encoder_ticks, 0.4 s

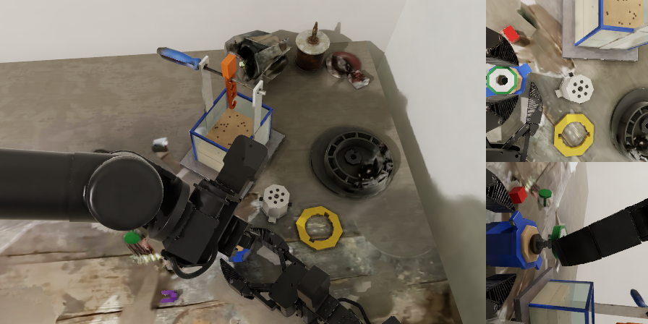R joints 0 -21 41 -97 -10 -2 16, 386 108 34, 53 83 -17, 85 -53 0, 75. L joints 77 129 64 -126 137 25 56, 390 107 120, 33 -14 -93, -39 -92 0, 35. Camera 150 59 777, 50 8 -86, 15 -99 0
2047,1814,2517,948,1935,2028,2226,75,2919,3517,2776,615,3610,2336,2686,35

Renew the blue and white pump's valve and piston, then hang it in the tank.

2049,1814,2517,944,1936,2032,2219,25,2919,3517,2776,615,3610,2336,2686,0
